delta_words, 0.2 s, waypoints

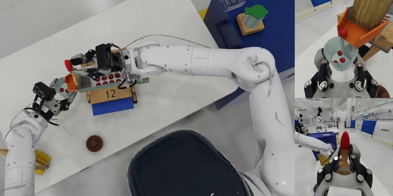R -223 894 282, -97 -17 -16, -16 -2 99, 26. L -295 1112 272, 54 26 80, 83 0 -56, 74. Camera 1299, 0 98 20, 100 0 0

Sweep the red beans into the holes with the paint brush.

R left 6 up 1 near 1 tipaway 0 close 26 L tipaway 0 close 40
